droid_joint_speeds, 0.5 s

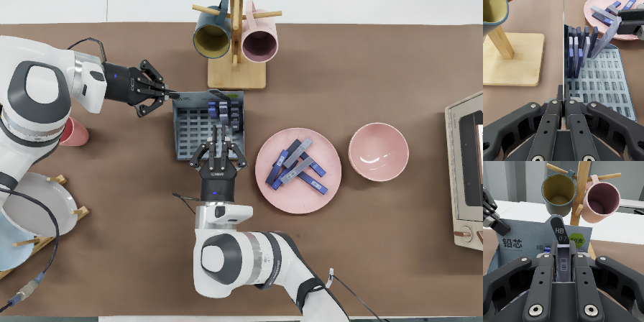R joints 58 25 -10 -112 -113 121 138, 592 47 145, 100 -2 -8, -1 -99 10, 17. L joints -1 29 -12 -91 -52 117 108, 683 157 130, 1 -77 -63, -100 -1 0, 3. Camera 439 -1 854, 12 0 -99, -1 -100 0

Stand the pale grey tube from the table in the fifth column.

[0.00, 0.03, 0.00, 0.01, -0.01, 0.00, 0.03, 1.00, 0.00, 0.00, 0.00, 0.00, 0.00, 0.00, 0.00, 1.00]
